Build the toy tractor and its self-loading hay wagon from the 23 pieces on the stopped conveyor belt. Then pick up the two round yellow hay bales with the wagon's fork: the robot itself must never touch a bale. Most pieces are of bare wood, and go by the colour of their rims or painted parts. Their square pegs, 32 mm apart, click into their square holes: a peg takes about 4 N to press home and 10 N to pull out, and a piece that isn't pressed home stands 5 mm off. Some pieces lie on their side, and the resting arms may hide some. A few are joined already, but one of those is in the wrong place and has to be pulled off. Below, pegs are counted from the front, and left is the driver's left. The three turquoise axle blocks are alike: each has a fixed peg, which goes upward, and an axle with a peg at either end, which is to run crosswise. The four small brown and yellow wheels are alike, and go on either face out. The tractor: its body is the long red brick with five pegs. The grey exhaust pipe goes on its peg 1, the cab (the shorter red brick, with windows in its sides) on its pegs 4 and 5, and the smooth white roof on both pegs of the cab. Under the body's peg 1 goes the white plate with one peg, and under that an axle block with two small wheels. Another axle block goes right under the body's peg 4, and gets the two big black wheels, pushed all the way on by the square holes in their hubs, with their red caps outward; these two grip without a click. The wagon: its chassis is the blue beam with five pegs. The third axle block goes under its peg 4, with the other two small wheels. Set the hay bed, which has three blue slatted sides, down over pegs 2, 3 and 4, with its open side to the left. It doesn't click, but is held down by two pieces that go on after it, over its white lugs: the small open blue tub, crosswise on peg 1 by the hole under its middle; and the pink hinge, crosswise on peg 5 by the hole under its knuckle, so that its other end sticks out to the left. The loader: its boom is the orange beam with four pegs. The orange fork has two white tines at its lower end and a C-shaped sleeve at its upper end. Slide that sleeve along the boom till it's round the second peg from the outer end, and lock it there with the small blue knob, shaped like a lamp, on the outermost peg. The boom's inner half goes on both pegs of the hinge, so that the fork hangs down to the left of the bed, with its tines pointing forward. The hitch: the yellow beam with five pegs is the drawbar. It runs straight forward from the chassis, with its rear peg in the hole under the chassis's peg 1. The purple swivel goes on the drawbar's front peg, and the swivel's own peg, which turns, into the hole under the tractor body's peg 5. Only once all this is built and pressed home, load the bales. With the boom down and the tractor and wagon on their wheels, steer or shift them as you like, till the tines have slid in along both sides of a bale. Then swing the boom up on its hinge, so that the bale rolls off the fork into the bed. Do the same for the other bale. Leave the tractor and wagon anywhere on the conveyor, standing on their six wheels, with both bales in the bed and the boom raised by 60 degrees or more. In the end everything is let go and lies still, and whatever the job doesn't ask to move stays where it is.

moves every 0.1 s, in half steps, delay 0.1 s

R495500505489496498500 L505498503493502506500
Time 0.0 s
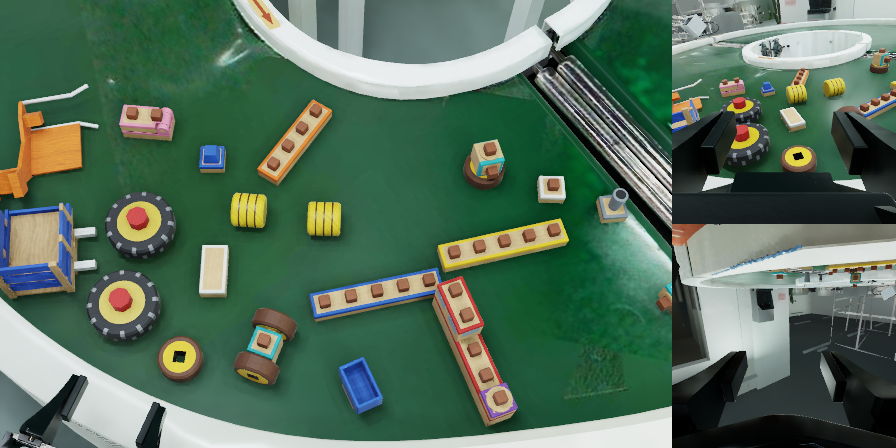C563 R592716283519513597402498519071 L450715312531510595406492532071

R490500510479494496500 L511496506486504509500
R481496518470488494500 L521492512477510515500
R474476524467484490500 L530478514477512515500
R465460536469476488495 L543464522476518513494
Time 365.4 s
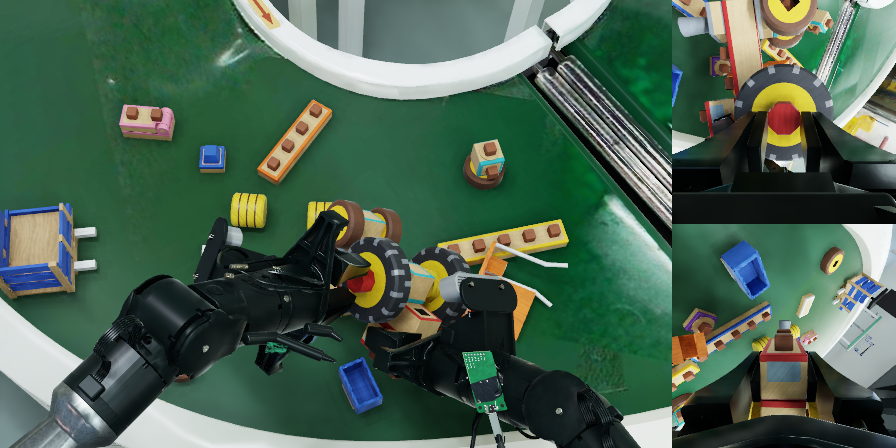C563 R515718326439562549423438483031 L509696333559568544463571439024

R421448433516458501490 L535548470484508499490
R440458449516466499490 L528538478490508500490
R457466462514472497490 L523528483492506500490
R468472472514476497490 L522524487494506499490
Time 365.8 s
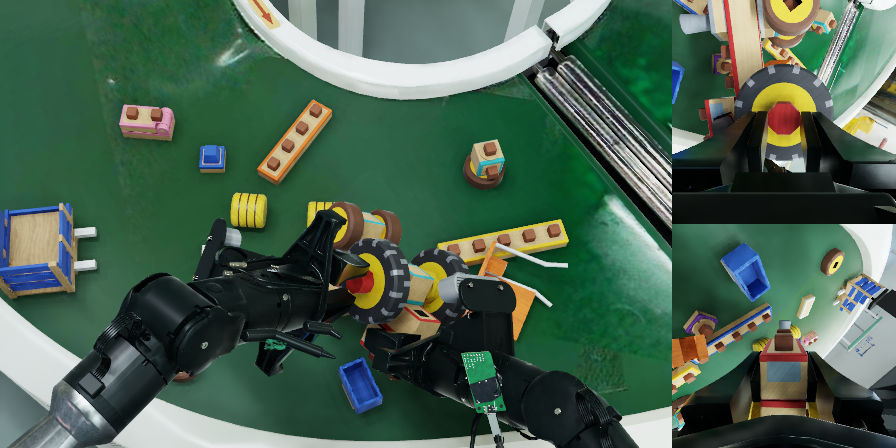C563 R515718326439562549423438483031 L509696333559568543464570438024

R475476479512480498490 L518518490496504501490
R475476479512480498490 L518518490
R480478482508484498490 L514516491
R485482485508486498490 L513514493498504500490
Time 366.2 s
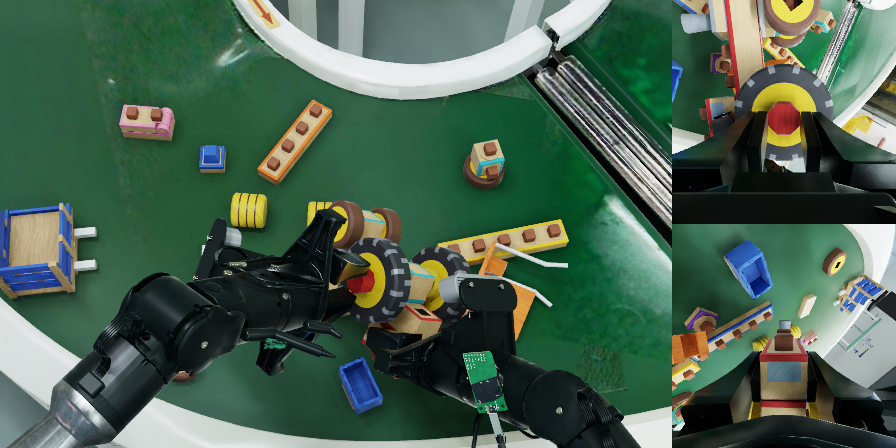C563 R516718327439562549423439481031 L509696333559568543465570438024

R489484488506488499490 L509510496
R492486489506490499490 L507508496500502500490
R494488491504492499490 L505506497
R494490493504492499490 L504504499
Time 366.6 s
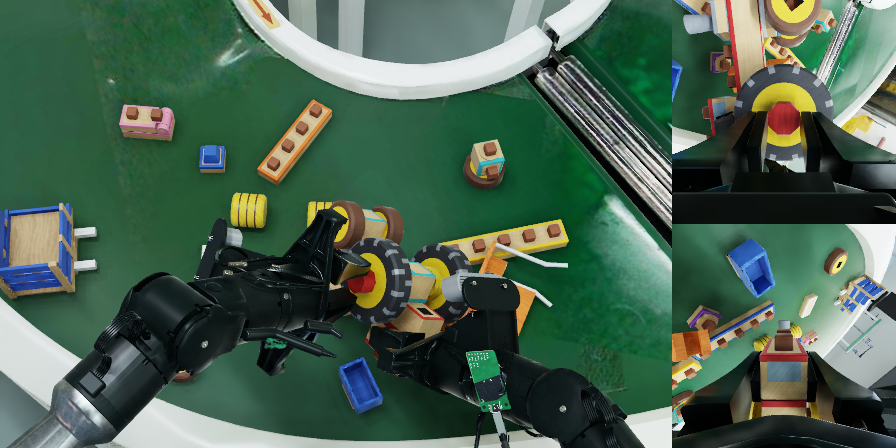C563 R517718327439562549423440481031 L509696333560568543465570438024

R499492494504494499490 L502502500
R499494496504494497490 L500502502502500500490
R497494495 L502502500
R497494495
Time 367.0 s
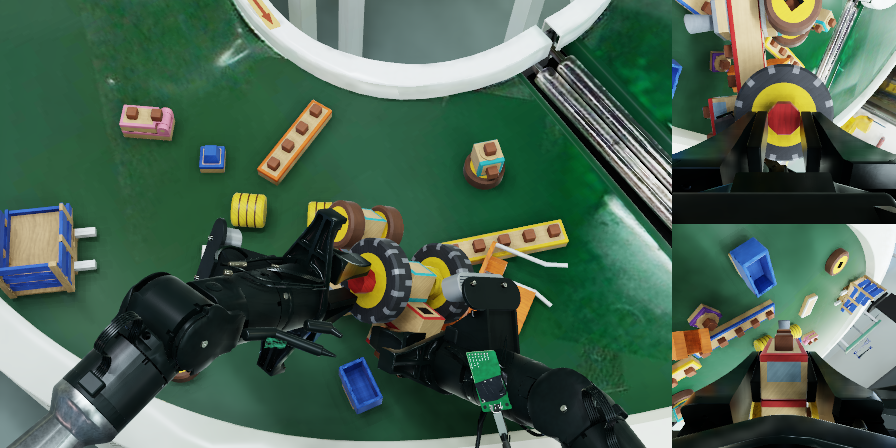C563 R517718327439562549422440480031 L509696333560568543465570437024

R497494495
R497494495
R496494493
R494494493
R494494493
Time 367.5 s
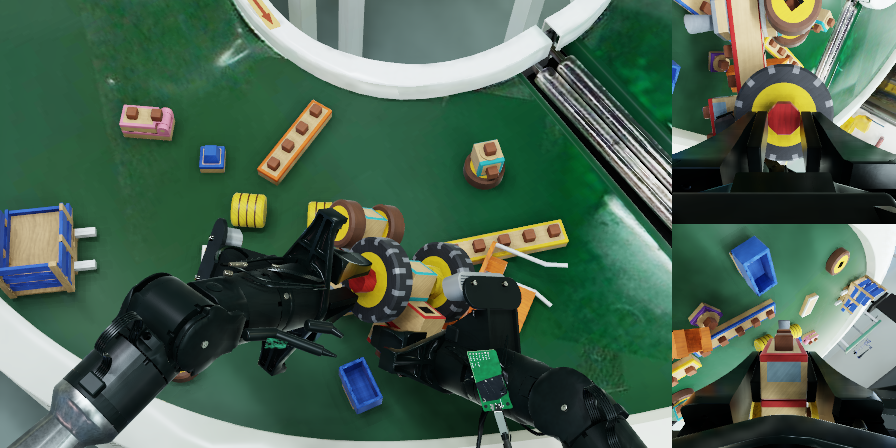C563 R517718327440562550422441480031 L510696333560567543466570438024

R494494493
R495494495
R495494495
R495494497
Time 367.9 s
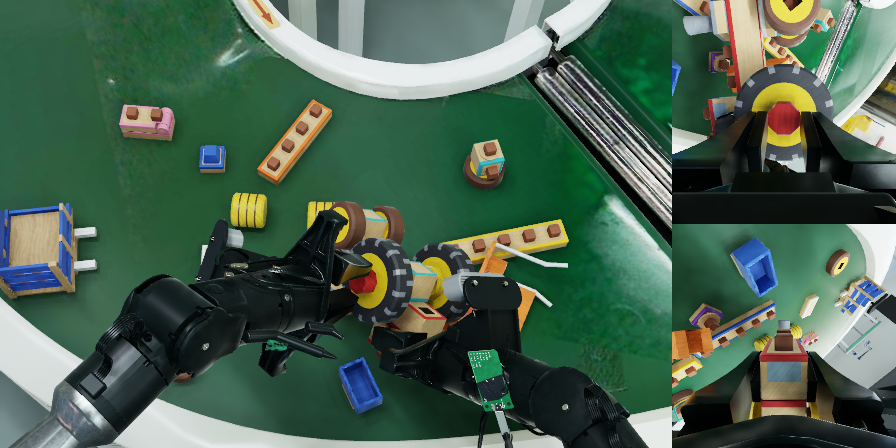C563 R517718327439563549422441480031 L510696333560567543465570438024

R498494498
R498494498
R498496498
R498496498
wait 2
L487494499
L478486494
L478488494
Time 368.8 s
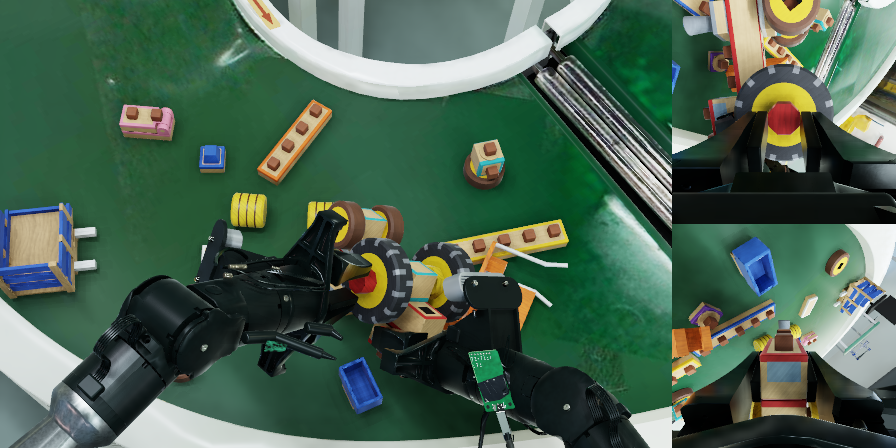C563 R517717327439562549422441478031 L509695332560567543466571438024

L482484493498500509490
R504508501 L485484495495500513490
R507508505 L485480497495498515490
R507510507496506501490 L489478498497498515490
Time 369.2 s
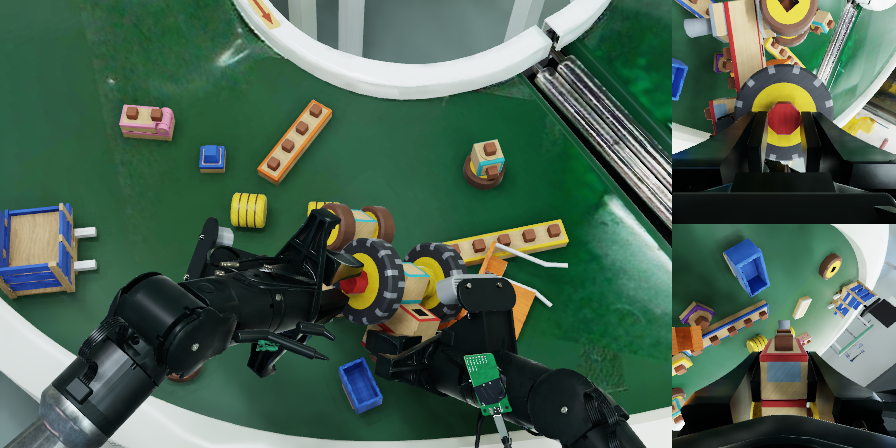C563 R515716326438562548423441475031 L507693332558569543463569438024

R507510507496506501490 L491482496497498515490
R507508507496506501490 L489484496495498515490
R507508507 L487486499495498515490
R507508507 L488492500496498511490
